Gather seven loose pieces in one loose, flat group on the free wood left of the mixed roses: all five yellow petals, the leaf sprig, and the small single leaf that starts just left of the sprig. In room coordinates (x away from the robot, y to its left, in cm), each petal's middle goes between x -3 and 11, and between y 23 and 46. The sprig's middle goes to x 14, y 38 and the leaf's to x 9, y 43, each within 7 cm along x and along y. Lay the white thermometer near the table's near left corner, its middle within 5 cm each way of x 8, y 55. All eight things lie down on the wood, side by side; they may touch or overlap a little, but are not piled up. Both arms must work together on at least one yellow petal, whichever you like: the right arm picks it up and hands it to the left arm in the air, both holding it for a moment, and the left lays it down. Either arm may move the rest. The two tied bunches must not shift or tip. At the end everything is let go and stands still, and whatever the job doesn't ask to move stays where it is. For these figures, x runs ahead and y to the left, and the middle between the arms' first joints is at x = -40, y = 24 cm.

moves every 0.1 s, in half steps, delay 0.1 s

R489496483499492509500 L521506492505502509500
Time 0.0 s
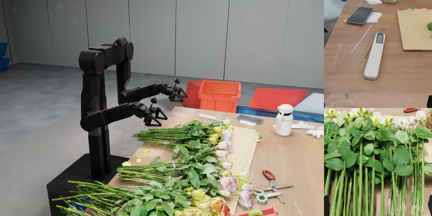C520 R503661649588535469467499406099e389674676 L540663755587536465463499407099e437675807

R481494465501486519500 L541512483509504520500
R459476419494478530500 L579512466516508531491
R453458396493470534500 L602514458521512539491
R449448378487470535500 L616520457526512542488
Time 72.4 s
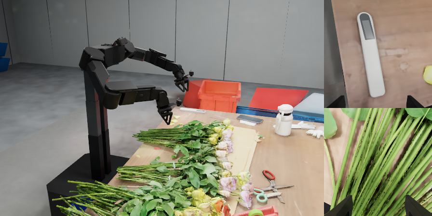C520 R507669665521598503523498403052e439604616 L543658782536585462450483415059e484602863

R449490363502530495506
R459494360503530497508
R467500346501534497505
R482506336499538498500e435496486
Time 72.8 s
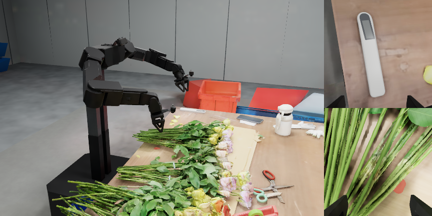C520 R497669638523597500504499400063e419600608 L543658782536585462450483415059e484602863

R486510335499538498500e450504493
R497516337501538497500
R502516331499540498500
R503512346499538496500
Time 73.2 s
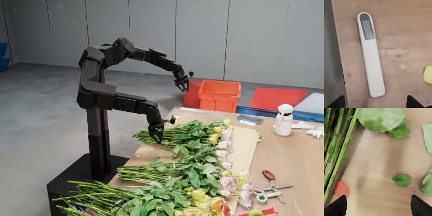C520 R497674610524597496485499401064e413600607 L543658782536585462450483415059e484602863

R506508372500532496500
R511502415503522497500
R516498441503516497500
R517486466502510495500
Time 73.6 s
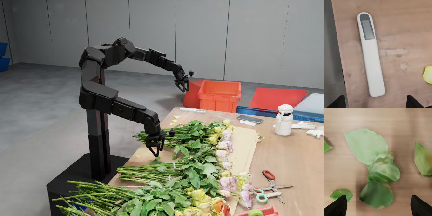C520 R495678590522597491469498405064e414601607 L543658782536585462450483415059e484602863

R515480482500506494500e500504500
R513480495502502493500e496504500
R509486501
R501496504
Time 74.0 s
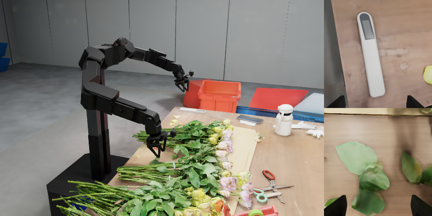C520 R498676585524597490466498406064e415602608 L543658782536585462450483415059e484602863

R503494503
R505494502
R503494503
R503498501
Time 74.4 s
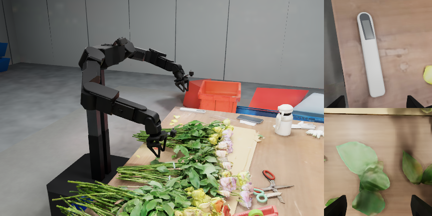C520 R498676585524597490465499406064e415602608 L543658782536585462450483415059e484602863

hold
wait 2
R496524508500504500500
R494546513500508500500
R491556521501506502500
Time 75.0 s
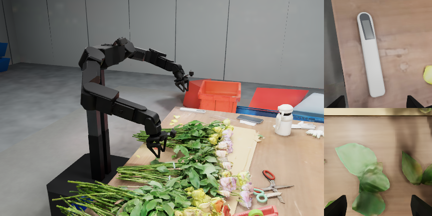C520 R497678585524596489463499407064e415603608 L543658782536585462450483415059e484602863

R497546516
R503532508
R501528502
R494528496
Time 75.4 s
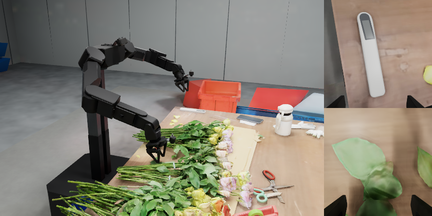C520 R498686588525596490462500408064e416607609 L543658782536585462450483415059e484602863

R493522494
R495520493
R496520495
R494522496
